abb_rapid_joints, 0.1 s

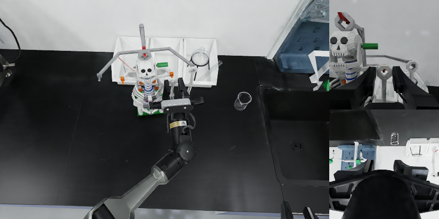R joints -12 34 -41 1 43 -2, 209 -331 268, 85 -15 -50, 15 99 -3, 33. L joints -46 142 -130 -75 -55 75, 556 -26 291, 97 14 18, 14 -99 -1, 27. Camera 170 -13 839, 47 2 -88, 4 -100 0
T_ROB_R: MoveAbsJ [-11.8,34.5,-41.1,0.8,43.0,-2.3], vmax, fine, tool0;
T_ROB_R: g_MoveTo 33.2;
T_ROB_L: MoveAbsJ [-45.9,142.1,-130.4,-75.1,-55.4,74.7], vmax, fine, tool0;
T_ROB_L: g_MoveTo 26.7;

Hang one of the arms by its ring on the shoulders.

T_ROB_R: g_MoveTo 34.1;
T_ROB_L: MoveAbsJ [-45.7,143.6,-132.7,-75.3,-55.6,75.9], vmax, fine, tool0;
T_ROB_L: g_MoveTo 0.0;
